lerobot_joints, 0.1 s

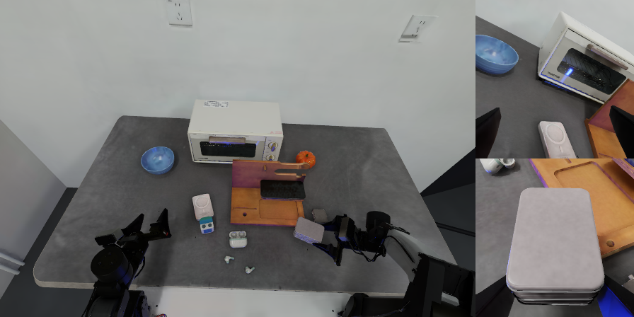R joints -21 78 32 -36 -54 -82, 232 -239 57, 32 74 -59, 91 -41 0, 59. L joints -1 2 12 -18 8 -30, 227 276 186, 98 -14 -16, -4 -87 50, 88. Camera -70 46 812, 64 -1 -77, 2 -100 3
{"right_j1.pos": -20.6, "right_j2.pos": 78.4, "right_j3.pos": 31.5, "right_j4.pos": -36.1, "right_j5.pos": -53.6, "right_j6.pos": -82.4, "right_grip.pos": 68, "left_j1.pos": -0.6, "left_j2.pos": 2.1, "left_j3.pos": 12.2, "left_j4.pos": -18.4, "left_j5.pos": 8.1, "left_j6.pos": -29.6, "left_grip.pos": 100}

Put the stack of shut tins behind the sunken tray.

{"right_j1.pos": -13.0, "right_j2.pos": 73.8, "right_j3.pos": 26.8, "right_j4.pos": -20.4, "right_j5.pos": -51.9, "right_j6.pos": -63.5, "right_grip.pos": 21, "left_j1.pos": -0.6, "left_j2.pos": 2.1, "left_j3.pos": 12.2, "left_j4.pos": -18.4, "left_j5.pos": 8.1, "left_j6.pos": -29.6, "left_grip.pos": 100}
